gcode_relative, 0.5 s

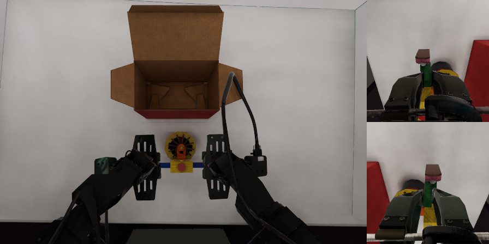R 236 -80 128, 1 13 -99, -100 0 -1, 12. L 236 62 125, -1 -14 -99, 100 0 -1, 12. Camera 298 -4 854, 7 -1 -100, -1 -100 1

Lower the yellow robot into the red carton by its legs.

T1 G91 G1 X11.9 Y0.0 Z-0.2 A-0.1 B0.0 C-0.2 S0.0
T2 G91 G1 X11.4 Y-0.4 Z-0.2 A0.0 B0.0 C0.0 S0.0
